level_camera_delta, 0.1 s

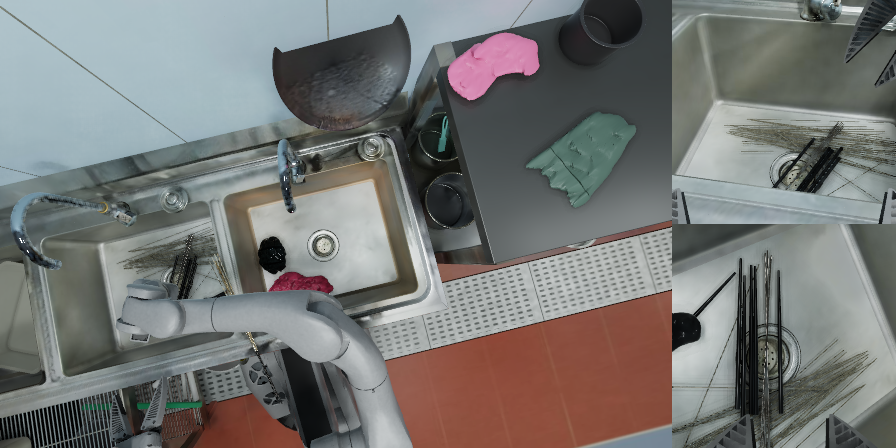R -493 961 -104, -38 93 2, -90 -37 21, 43. L -513 922 -360, -29 60 75, 93 -1 37, 119. Camera 1249, 0 100 8, 100 0 0

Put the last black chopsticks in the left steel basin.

R500497500500500500502
